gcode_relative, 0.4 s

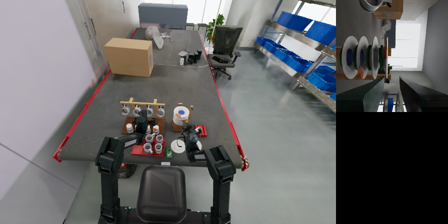R 518 -94 216, 99 16 2, -2 2 100, 25. L 570 179 191, 95 2 -31, -2 100 0, 72. Camera -72 11 930, 69 1 -72, 6 -100 3

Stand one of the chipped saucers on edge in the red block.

T1 G91 G1 X8.8 Y1.7 Z-0.3 A0.4 B0.0 C0.0 S23.8
T2 G91 G1 X10.2 Y-2.2 Z-2.7 A0.0 B0.0 C0.0 S71.7
